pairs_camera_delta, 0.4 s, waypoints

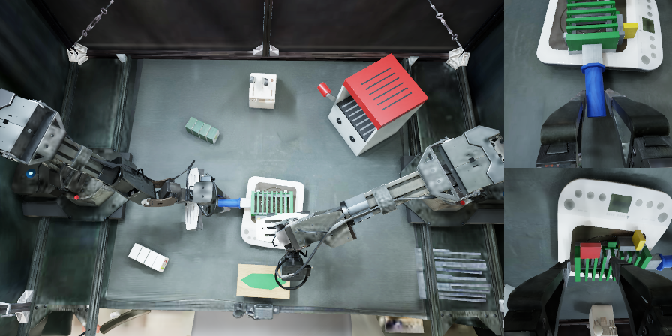R 84 128 895, 0 5 100, -100 3 0, 44. L -69 93 957, 78 17 60, 1 96 -28, 20. Camera 990, 0 -30 -95

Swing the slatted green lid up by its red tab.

R: position x=+0 y=+6 z=+29 rotation rx=+0.6 ry=+1.3 rz=+1.6 grip=+1 | L: position x=+0 y=+0 z=+0 rotation rx=+0.0 ry=-0.1 rz=+0.0 grip=-20
